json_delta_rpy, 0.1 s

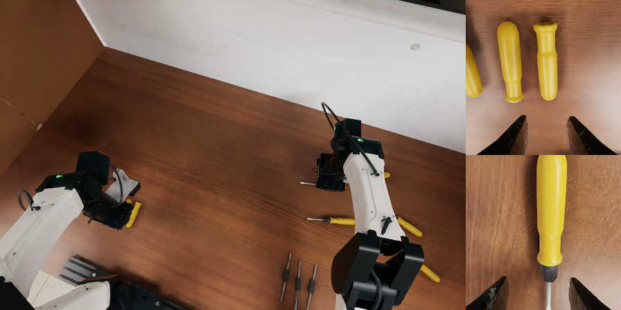R 491 -160 40, 6 2 -100, -97 -24 -6, 42. L 173 337 69, -5 -1 -100, 1 -100 1, 29. Camera 164 3 771, 38 15 -91, 36 -93 0

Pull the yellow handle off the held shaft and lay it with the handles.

{"right": {"position": {"x": -0.4, "y": 0.0, "z": -2.3}, "rotation": {"roll": 0.0, "pitch": -0.2, "yaw": 0.1}}, "left": {"position": {"x": -0.2, "y": -0.3, "z": -1.2}, "rotation": {"roll": -0.1, "pitch": 0.0, "yaw": -0.1}, "grip": 0.32}}
